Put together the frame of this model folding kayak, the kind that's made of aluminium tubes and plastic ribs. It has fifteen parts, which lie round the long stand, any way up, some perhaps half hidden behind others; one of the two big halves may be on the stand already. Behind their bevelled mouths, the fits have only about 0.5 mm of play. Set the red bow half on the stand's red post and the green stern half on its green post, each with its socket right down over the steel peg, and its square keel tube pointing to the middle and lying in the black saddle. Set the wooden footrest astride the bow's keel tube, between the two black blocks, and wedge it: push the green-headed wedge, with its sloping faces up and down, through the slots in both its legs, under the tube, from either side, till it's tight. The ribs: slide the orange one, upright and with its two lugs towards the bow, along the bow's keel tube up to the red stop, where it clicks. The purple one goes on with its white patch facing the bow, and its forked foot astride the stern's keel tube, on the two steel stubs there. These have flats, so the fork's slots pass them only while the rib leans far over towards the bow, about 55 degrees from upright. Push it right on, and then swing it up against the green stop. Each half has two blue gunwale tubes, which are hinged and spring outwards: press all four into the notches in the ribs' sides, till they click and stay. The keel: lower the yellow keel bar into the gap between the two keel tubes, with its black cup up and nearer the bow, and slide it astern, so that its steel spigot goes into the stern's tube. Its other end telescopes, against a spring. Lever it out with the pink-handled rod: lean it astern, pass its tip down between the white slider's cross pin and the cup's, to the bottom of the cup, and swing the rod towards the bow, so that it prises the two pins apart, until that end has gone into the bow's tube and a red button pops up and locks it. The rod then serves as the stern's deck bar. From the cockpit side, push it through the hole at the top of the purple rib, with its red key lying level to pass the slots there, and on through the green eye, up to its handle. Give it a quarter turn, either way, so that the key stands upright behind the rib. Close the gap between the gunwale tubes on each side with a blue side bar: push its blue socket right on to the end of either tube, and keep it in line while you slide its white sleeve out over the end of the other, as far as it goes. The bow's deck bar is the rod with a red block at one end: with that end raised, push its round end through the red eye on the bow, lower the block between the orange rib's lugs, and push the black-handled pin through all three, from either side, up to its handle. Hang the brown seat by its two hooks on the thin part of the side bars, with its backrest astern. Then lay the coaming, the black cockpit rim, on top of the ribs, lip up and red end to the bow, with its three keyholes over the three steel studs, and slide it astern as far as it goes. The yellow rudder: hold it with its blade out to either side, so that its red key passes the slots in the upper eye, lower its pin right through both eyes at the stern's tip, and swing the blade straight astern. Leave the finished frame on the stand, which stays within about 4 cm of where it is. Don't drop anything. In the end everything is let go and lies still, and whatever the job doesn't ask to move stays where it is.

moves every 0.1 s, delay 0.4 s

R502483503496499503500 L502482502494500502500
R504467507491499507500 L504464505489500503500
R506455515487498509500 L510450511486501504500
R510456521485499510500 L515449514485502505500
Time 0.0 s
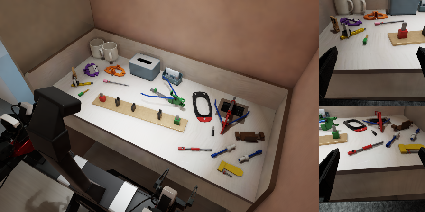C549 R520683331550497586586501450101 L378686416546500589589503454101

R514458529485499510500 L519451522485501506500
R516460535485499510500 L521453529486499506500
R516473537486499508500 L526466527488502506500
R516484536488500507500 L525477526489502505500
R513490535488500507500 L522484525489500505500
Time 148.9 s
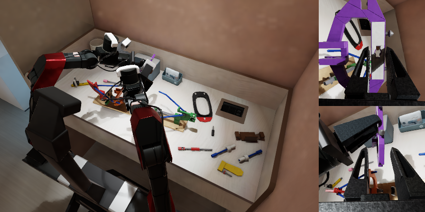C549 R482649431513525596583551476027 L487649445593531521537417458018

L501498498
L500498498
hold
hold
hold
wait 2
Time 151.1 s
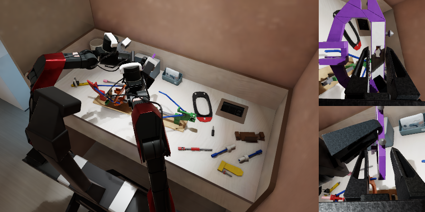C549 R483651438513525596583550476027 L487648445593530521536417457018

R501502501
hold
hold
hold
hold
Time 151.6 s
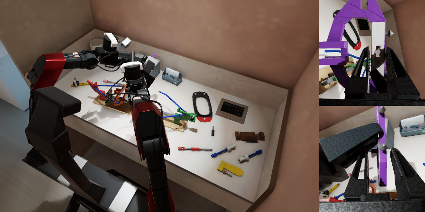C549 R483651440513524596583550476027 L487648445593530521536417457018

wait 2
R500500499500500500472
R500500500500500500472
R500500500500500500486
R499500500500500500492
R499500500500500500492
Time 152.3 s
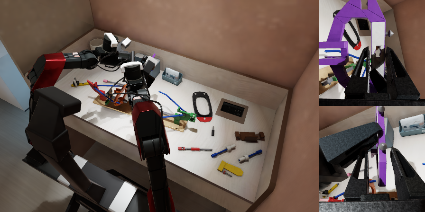C549 R483652440513525596583549476013 L487648445593530521536417457018

R499500500500500500492
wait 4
L500500500500500500514
L500500500500500500513
L500500500500500500510
hold
hold
hold
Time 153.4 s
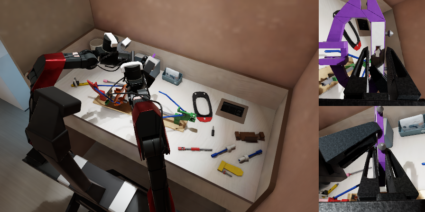C549 R484652440514525596584549475008 L487648445593529521536417457029

L491497500
L481494499500499501500
L470492501500496502500
L464493503499494502500
L462500507498492504500
L461506510497490505500
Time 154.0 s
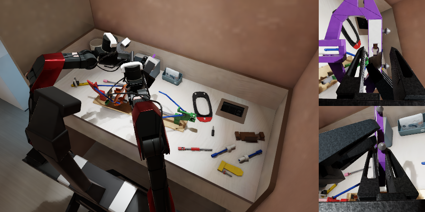C549 R484652440514526596584549475008 L486648444593530521536417457029

L467507510497491505500
R499503498498500496492 L468509510497490505500
R497507496495500493492 L466511512496489506500
R495510495493500492492 L465512512496489506500
R495510495493501490492 L464511513497488506500
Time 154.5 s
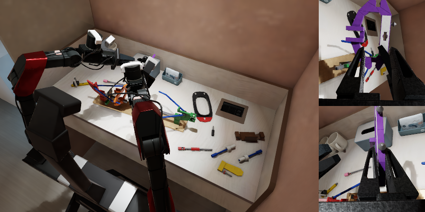C549 R484652440514526596584549475008 L468647446588536530545418465029

R496510495493501489492 L463512513496488506500
R496511495493501490492 L464512513496488506500
R497511495493501490492 L464512513496488506500
R496511495492501489492 L464512512496488506500
R496510496492501489492 L464511512497489506500
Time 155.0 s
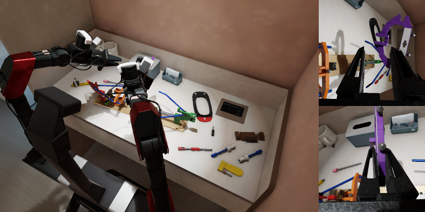C549 R483656438519532593590533470008 L452652451578546543558421479029

R496510496493500489492 L464511512497489506500
R496511496493501489492 L463512512497488506500
R496512495493501490492 L464512512497489506500
R495512495492500489492 L464512511496489506500
R497511495492501489492 L462512512496488507500
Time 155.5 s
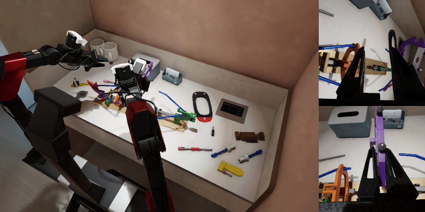C549 R482660435528538588593512466008 L435657456564556553568426496029

R497510496493501489492 L463511512497489506500
R496512495492501488492 L464511512497489506500
R496514494491501486492 L463513512496488507500
R496511496493501490492 L473509508497491505500
R496512496492501490492 L481507506498494503500
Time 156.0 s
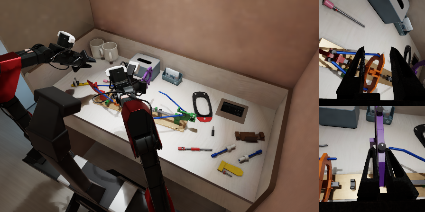C549 R481664433537541583592490463008 L418662462547564560574434513029

R496514494490501486492 L483507505498495503500
R494516493489501484492 L488507504498497503500
R494518493489501483492 L494504502
R495517494489501483492 L498503501
R495517493489502484492 L498502501
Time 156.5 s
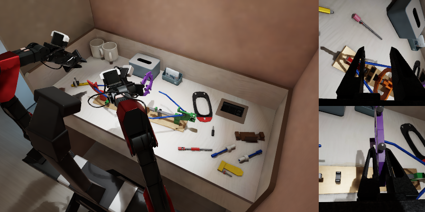C549 R480669430549543576587465464008 L406666465535570563575439526029

R494517493489502484492 L498502501
R494517494488501483492 L498502501
R495519494489501484492 L499502501
R496519495491501486492
R497514497493501491492
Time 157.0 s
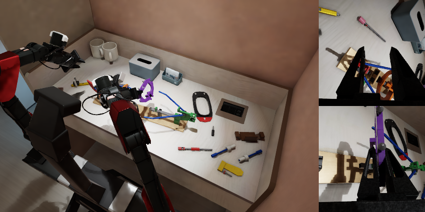C549 R478676427563539567571437469008 L405667465533570563576440527029

R498512498496501495492
R499511498497500496492
R499510497497500496492
R500509497497500497492
R500508498498500497492
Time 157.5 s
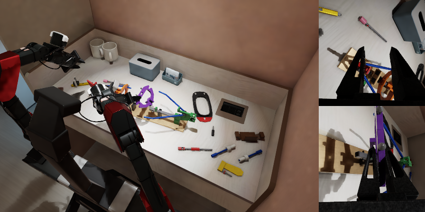C549 R477683425572534561557421478008 L404667465533571562576441527029

R500507499
R499508500
R499506500
R499504499
hold
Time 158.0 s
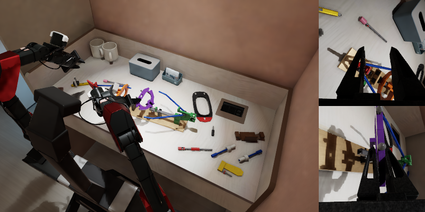C549 R476686424573533560554419479008 L404667466533571562576441527029

hold
hold
hold
hold
hold
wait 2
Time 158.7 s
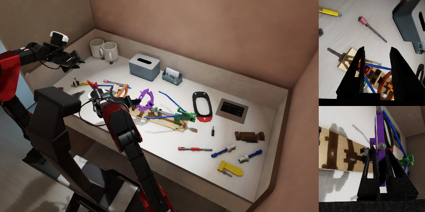C549 R476687424573533560554418480008 L404667466533571562576441527029

R500501501
R500503501
R500504501
R499504501
R500503501
R500503501
R501503500
R501504500
R502504500
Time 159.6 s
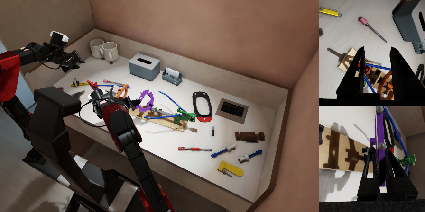C549 R476689424573533560553418480008 L404667466533571562576441527029

R502503500
R502503500
R501501500
R503501500
R506502499
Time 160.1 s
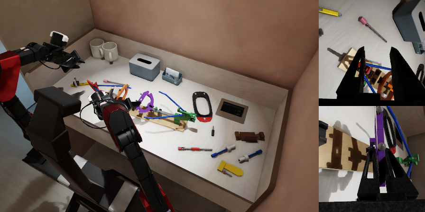C549 R476692424573532560553418480008 L404667466533571562576441527029

R507502498
R508502498
R509503498
R510504498
R507504498
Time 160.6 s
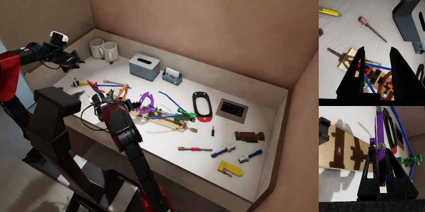C549 R476693424573532561553418479008 L404667466533571562576441527029

R506503499
R505503499
R504503499
R505503499
R505504499
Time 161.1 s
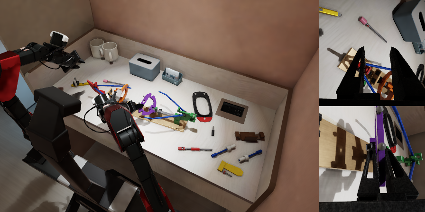C549 R479694423573531560552417479008 L404667466533571562576441527029

R505503499
R504502500
R504502500
R504502500
R504502500
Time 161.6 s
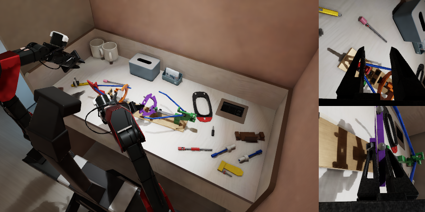C549 R480694423573531561553418478008 L404667466533571562576441527029

R504502500
R504502500
R500500500500500500492
hold
hold
hold
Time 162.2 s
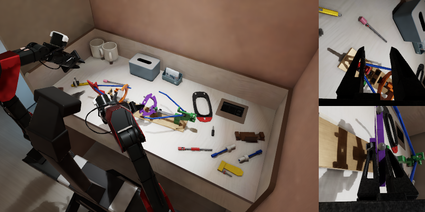C549 R480694423572532561554419479008 L404667466533571562576441527029

R500499501
R500498502500501501492
R502496501503501507492
R503495499505500512492
R505494498507500515492
R505494498507500515492
R505494498506500515492
R506494498506500515492
R506494498507500515492
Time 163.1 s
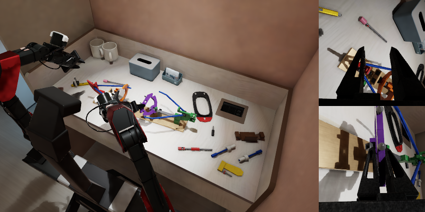C549 R481693423569537562562425476008 L404667466533571562576441527029

R505494498507500515492
R506494498507500515492
R506495498507500515492
R506495498507500515492
R506495498507500515492
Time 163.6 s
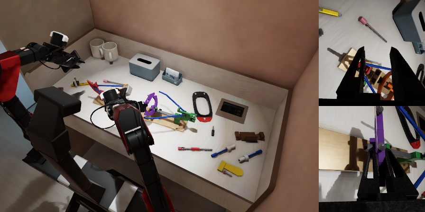C549 R484691422557548566580448469008 L404667466533571562576441527029

R506496498507500515492
R506496498507500515492
R504496499505500509492
R503497499505500508492
R504497499506500511492
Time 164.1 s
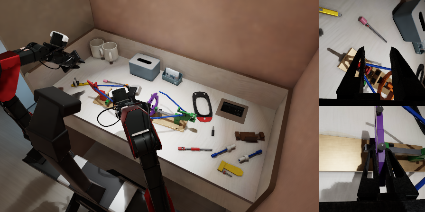C549 R487690420544555571590474465008 L404667466533571562576441527029

R503497499504500509492
R503497499505500509492
R504498499506500511492
R503497499505500509492
R501497500503500504492
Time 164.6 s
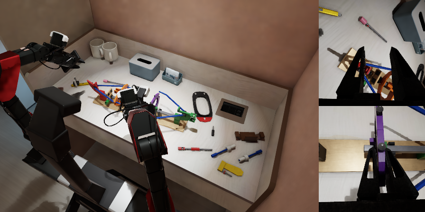C549 R490689420533557575593492464008 L404667466533571562576441527029

R499497501
R499497501
R499497501
R499497501
R499497501
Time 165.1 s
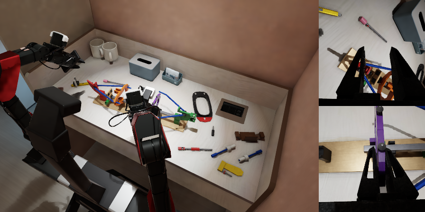C549 R491689419528557578593504464008 L404667466533571562576441527029

R499497501
R499498501
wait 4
R499499501500500500514
R500500500500500500512
R500501499499500499509
hold
hold
hold
R496495492
R493489484499499500500
